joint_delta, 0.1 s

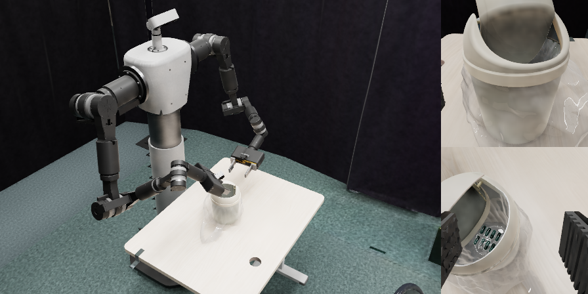R joints -75 72 89 -117 60 99 -33, 478 -199 250, 26 66 -71, 88 -46 -10, 52. L joints -96 -77 136 -103 -76 40 65, 424 13 171, 10 -98 -19, -100 -10 0, 77. Camera 1202 -1306 1358, -46 69 -56, 83 55 0

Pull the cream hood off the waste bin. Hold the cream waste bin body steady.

R643426290496443467763489 L534467370595265612757501
